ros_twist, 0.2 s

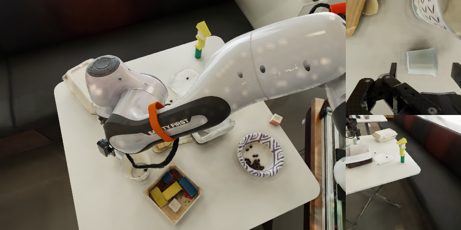R 753 115 62, 4 18 -98, 33 92 18, 78. Camera 518 292 755, 14 -43 -89, -96 -28 -1

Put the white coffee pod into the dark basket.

twist: {linear: {x: 0.000, y: 0.012, z: -0.078}, angular: {x: 0.00, y: 0.00, z: -0.02}}
gripper: {position: 0.078}
